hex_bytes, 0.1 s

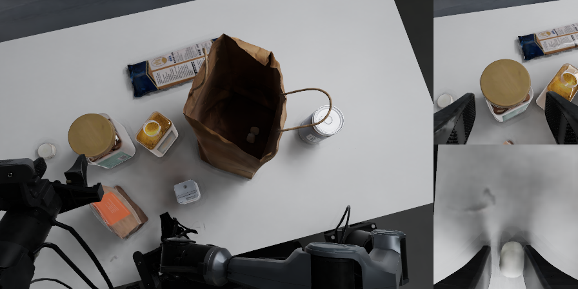R -85 778 -117, -11 99 -4, -40 0 92, 26. L -244 495 50, -5 71 70, 100 0 6, 60. Camera 791, 2 99 17, 100 -2 0

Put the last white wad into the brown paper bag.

7FA8037FD800800800EF3800800800800800800654
